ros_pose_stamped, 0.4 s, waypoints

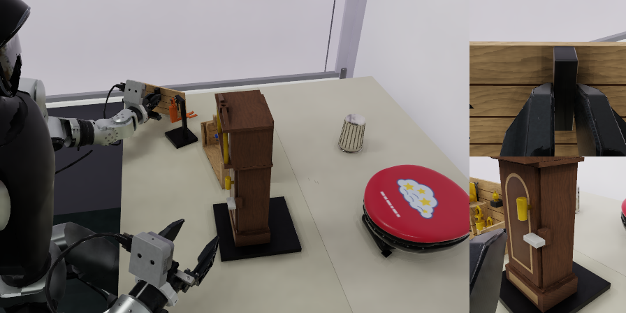R 285 -158 201, 63 76 14, 77 -64 0, 59. L 220 475 72, 55 83 -1, 83 -55 -1, 10. Camera 280 -577 679, 12 77 -63, 99 -16 -1
right_pose: {position: {x: 0.2854, y: -0.1575, z: 0.2012}, orientation: {x: -0.594, y: -0.280, z: -0.682, w: 0.320}}
right_gripper: {position: 0.0591}
left_pose: {position: {x: 0.2203, y: 0.4750, z: 0.0722}, orientation: {x: -0.628, y: -0.331, z: -0.618, w: 0.337}}
left_gripper: {position: 0.0097}

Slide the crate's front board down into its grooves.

right_pose: {position: {x: 0.2853, y: -0.1574, z: 0.2010}, orientation: {x: -0.595, y: -0.281, z: -0.682, w: 0.320}}
right_gripper: {position: 0.0597}
left_pose: {position: {x: 0.2150, y: 0.4744, z: 0.2088}, orientation: {x: -0.635, y: -0.328, z: -0.609, w: 0.345}}
left_gripper: {position: 0.0000}
